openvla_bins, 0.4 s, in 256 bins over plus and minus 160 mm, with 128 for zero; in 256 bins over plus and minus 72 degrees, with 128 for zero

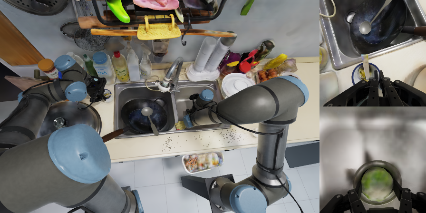R 255 65 1138, -7 42 91, 99 -11 13, 72. L -331 -47 865, 20 43 88, -21 89 -39, 7. Camera 863, 8 -39 -92

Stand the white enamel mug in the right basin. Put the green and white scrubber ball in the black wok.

129 123 114 128 127 128 62 133 124 115 128 128 128 0
